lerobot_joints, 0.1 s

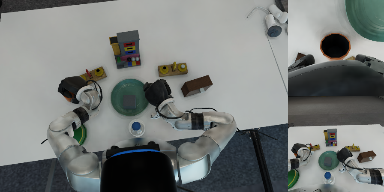R joints -36 -56 85 -35 -88 46 36, 274 -107 61, 36 -31 -88, 66 75 0, 70, tips -28 41 122, -28 125 123, -53 48 55. L joints -43 43 -86 15 87 79 -69, 302 283 48, -18 54 -82, 95 31 0, 53, tips 28 51 122, 32 120 119, 58 47 55. Camera 61 -17 725, 29 -3 -96, -10 -100 0
{"right_j1.pos": -35.6, "right_j2.pos": -56.2, "right_j3.pos": 84.8, "right_j4.pos": -35.3, "right_j5.pos": -88.5, "right_j6.pos": 46.0, "right_j7.pos": 36.0, "right_grip.pos": 73, "right_thumb_x.pos": -28.3, "right_thumb_y.pos": 40.8, "right_thumb_z.pos": 122.1, "right_index_x.pos": -28.2, "right_index_y.pos": 125.2, "right_index_z.pos": 123.5, "right_middle_x.pos": -53.5, "right_middle_y.pos": 47.8, "right_middle_z.pos": 54.9, "left_j1.pos": -42.8, "left_j2.pos": 43.0, "left_j3.pos": -85.6, "left_j4.pos": 15.3, "left_j5.pos": 86.9, "left_j6.pos": 78.8, "left_j7.pos": -69.0, "left_grip.pos": 55, "left_thumb_x.pos": 28.2, "left_thumb_y.pos": 50.6, "left_thumb_z.pos": 122.4, "left_index_x.pos": 32.0, "left_index_y.pos": 119.9, "left_index_z.pos": 119.4, "left_middle_x.pos": 58.0, "left_middle_y.pos": 46.9, "left_middle_z.pos": 55.4}

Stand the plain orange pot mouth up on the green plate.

{"right_j1.pos": -35.5, "right_j2.pos": -56.1, "right_j3.pos": 84.9, "right_j4.pos": -35.0, "right_j5.pos": -88.5, "right_j6.pos": 46.0, "right_j7.pos": 35.8, "right_grip.pos": 82, "right_thumb_x.pos": -28.2, "right_thumb_y.pos": 41.2, "right_thumb_z.pos": 122.1, "right_index_x.pos": -28.1, "right_index_y.pos": 124.8, "right_index_z.pos": 123.5, "right_middle_x.pos": -53.5, "right_middle_y.pos": 47.8, "right_middle_z.pos": 54.8, "left_j1.pos": -40.7, "left_j2.pos": 43.0, "left_j3.pos": -81.5, "left_j4.pos": 15.1, "left_j5.pos": 90.0, "left_j6.pos": 76.6, "left_j7.pos": -70.0, "left_grip.pos": 34, "left_thumb_x.pos": 28.2, "left_thumb_y.pos": 50.6, "left_thumb_z.pos": 122.4, "left_index_x.pos": 32.0, "left_index_y.pos": 120.0, "left_index_z.pos": 119.4, "left_middle_x.pos": 58.0, "left_middle_y.pos": 46.9, "left_middle_z.pos": 55.3}
